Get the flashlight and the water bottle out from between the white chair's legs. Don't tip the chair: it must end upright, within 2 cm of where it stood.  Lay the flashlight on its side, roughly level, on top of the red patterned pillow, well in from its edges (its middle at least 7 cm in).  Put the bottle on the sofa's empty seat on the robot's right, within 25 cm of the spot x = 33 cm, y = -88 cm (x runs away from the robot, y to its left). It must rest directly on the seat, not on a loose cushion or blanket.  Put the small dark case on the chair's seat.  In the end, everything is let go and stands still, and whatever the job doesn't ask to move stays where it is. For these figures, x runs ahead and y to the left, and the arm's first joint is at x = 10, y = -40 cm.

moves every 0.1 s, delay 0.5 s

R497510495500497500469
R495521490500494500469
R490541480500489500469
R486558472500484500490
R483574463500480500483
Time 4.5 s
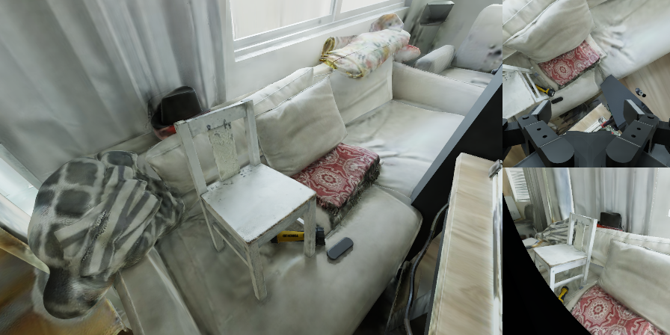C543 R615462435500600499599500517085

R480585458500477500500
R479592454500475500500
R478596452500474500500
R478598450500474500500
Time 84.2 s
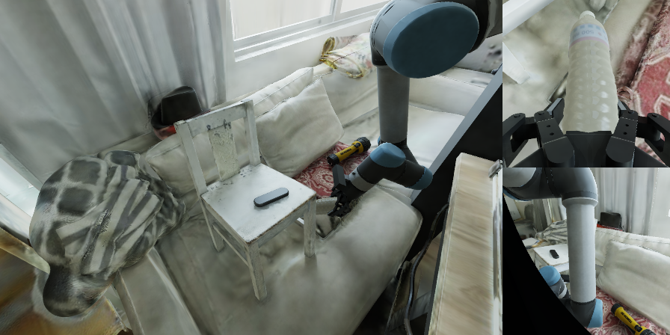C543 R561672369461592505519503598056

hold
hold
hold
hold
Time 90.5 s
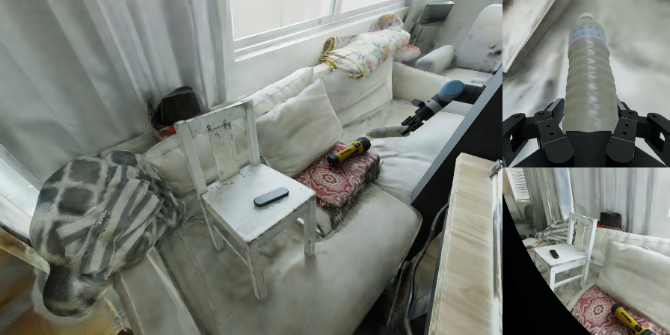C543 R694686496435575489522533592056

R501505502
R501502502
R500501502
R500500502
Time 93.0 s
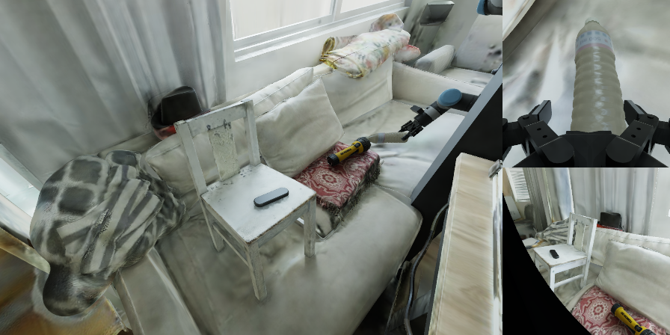C543 R696694497434575491523532592085

R524475504
R533466504
R532453504
R528443503
R518438501
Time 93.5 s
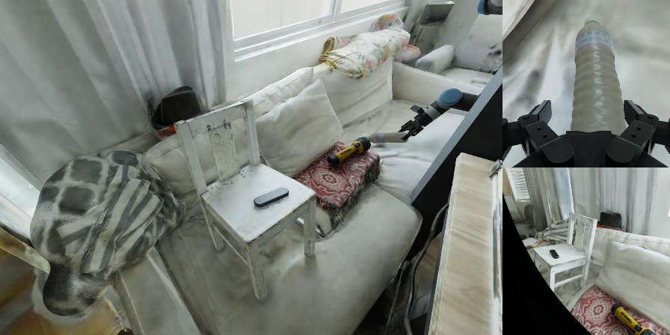C543 R697694498434575491524532592085

R509436500
R503445499
R501454499
R500469499
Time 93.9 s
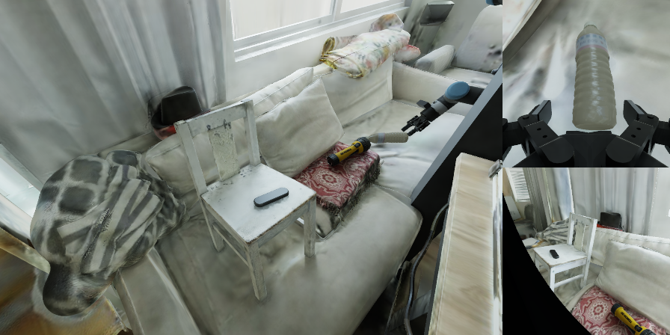C543 R703686499434575491524532592085

R500481500
R500490500
R500496500
hold
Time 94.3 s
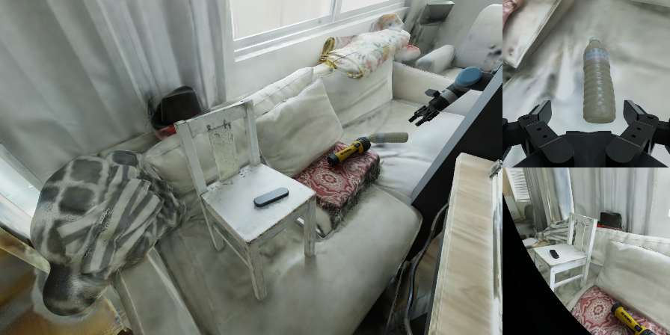C543 R706671499434575491524532592085

hold
hold
hold
hold
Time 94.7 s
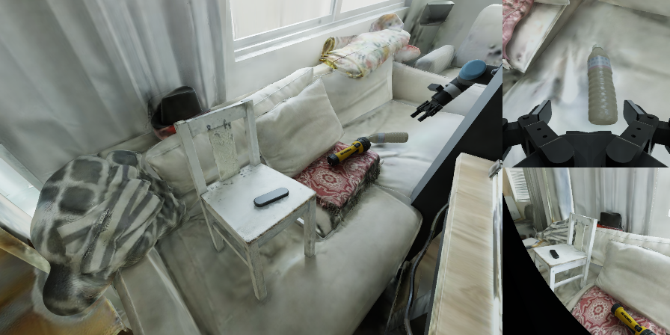C543 R706666499434575491524532592085

hold
hold
hold
hold
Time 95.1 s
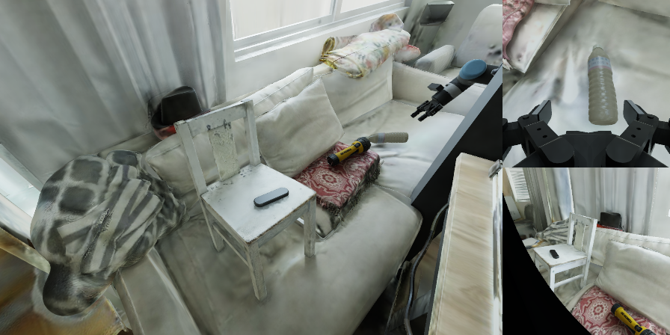C543 R706665499434575491524532592085

hold
hold
hold
hold
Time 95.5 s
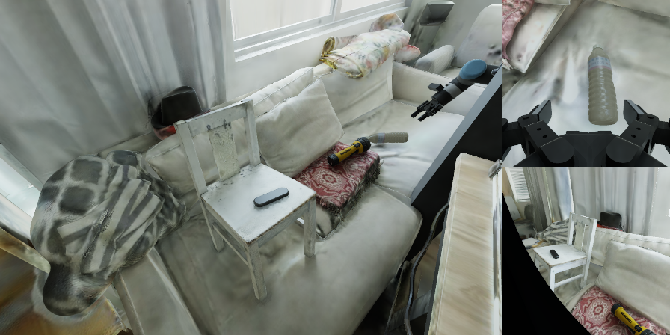C543 R706665499434575491524532592085

hold
hold
hold
hold
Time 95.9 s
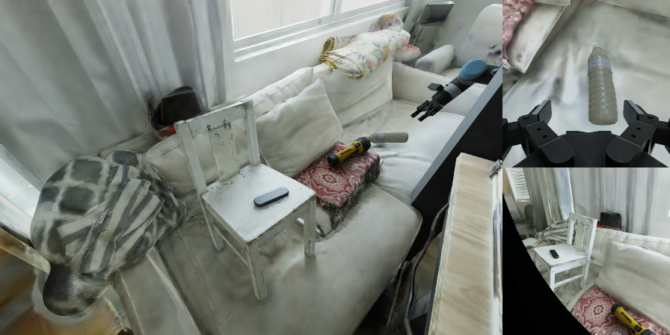C543 R706665499434575491524532592085

done
